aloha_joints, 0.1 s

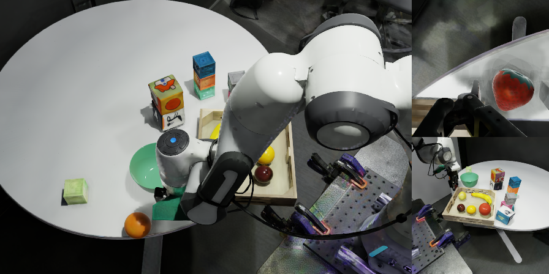R joints 35 36 -5 -127 3 162 80, 463 256 25, -1 -3 -100, 78 63 -2, 71. Camera 85 590 1110, 37 -42 -83, -75 -66 0
[0.604, 0.626, -0.084, -2.208, 0.051, 2.823, 1.391, 0.81]

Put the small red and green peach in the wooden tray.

[0.574, 0.630, -0.054, -2.216, 0.076, 2.858, 1.370, 0.82]
